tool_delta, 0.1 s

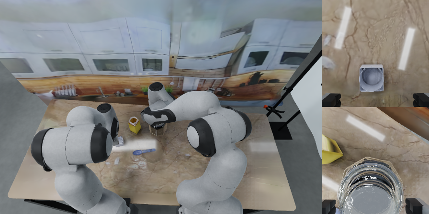R -26 1015 619, 0 100 1, 86 -1 50, 78. L -283 1066 526, -1 100 1, -26 -1 97, 78. Camera 1191, 0 83 56, 100 0 0

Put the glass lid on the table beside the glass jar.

R500500504501500500501 L498491498502499500499
